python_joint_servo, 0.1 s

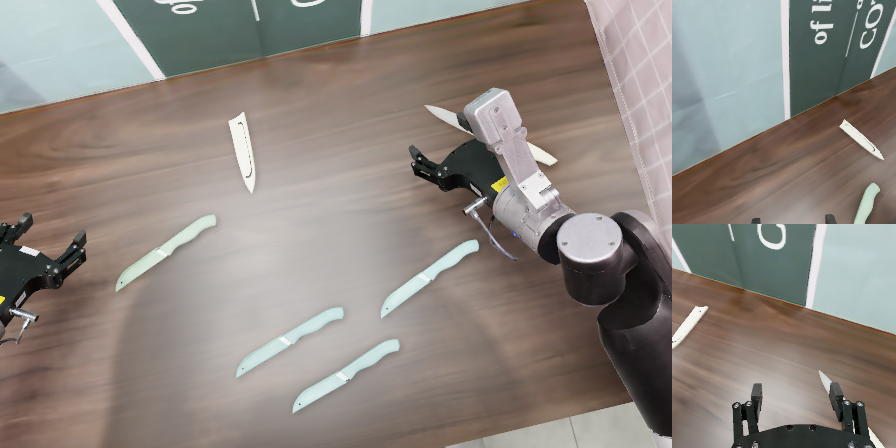R joints -4 27 -7 -122 28 57 -1, 460 -174 130, 75 30 -59, 37 -93 0, 66. L joints 6 35 -16 -107 -9 44 -50, 454 315 132, 68 -42 -60, -52 -85 0, 63. Camera 260 9 951, 15 -4 -99, -23 -97 0
right.servo_j([-0.062, 0.473, -0.120, -2.136, 0.493, 1.003, -0.016])
right.gripper.move(0.066)
left.servo_j([0.113, 0.610, -0.285, -1.871, -0.162, 0.776, -0.866])
left.gripper.move(0.063)

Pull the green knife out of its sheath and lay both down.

right.servo_j([0.087, 0.608, -0.313, -2.037, 0.534, 0.938, 0.113])
right.gripper.move(0.061)
left.servo_j([0.045, 0.762, -0.172, -1.714, -0.172, 0.585, -1.061])
left.gripper.move(0.055)
